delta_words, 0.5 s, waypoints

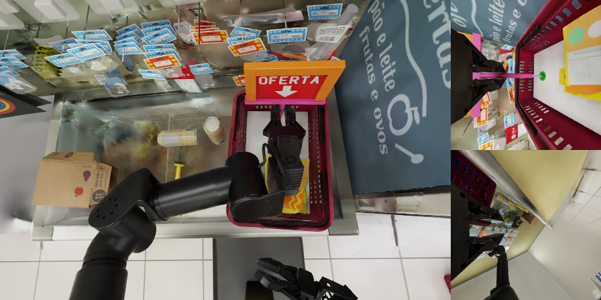R 6 765 -186, -92 -11 37, -13 -81 -57, 34. L 81 619 266, 6 54 84, -100 0 7, 15. Camera 882, -13 96 24, 99 13 0

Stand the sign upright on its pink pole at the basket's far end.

R right 0 tipaway 0 open 1 L left 1 down 38 close 15
